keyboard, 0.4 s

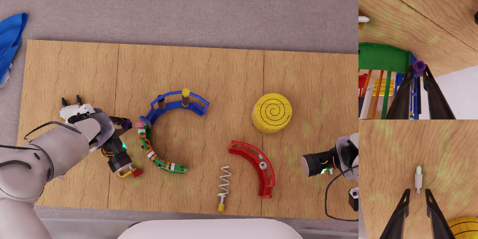R 308 1009 90, 1 100 -1, -98 0 -20, 19. L -111 993 165, 41 87 28, -54 -1 84, 12. Camera 1058, 0 98 18, 100 0 0

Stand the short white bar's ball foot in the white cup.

R> f15 w1 L> x12
